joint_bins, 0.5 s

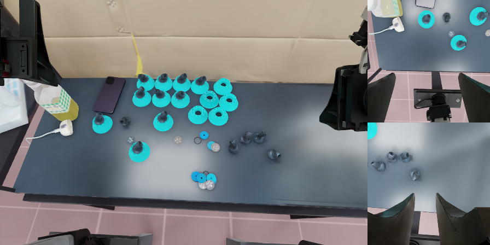R joints -10 68 71 -58 -8 -13, 271 -260 228, 57 4 -82, 10 -99 2, 28. L joints 12 85 110 -87 5 10, 272 279 323, 48 1 -88, 2 -100 0, 87. Camera 71 8 578, 45 4 -89, 4 -100 -2

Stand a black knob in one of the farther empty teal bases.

130 108 53 194 114 113 82 128 128 128 128 128 128 255
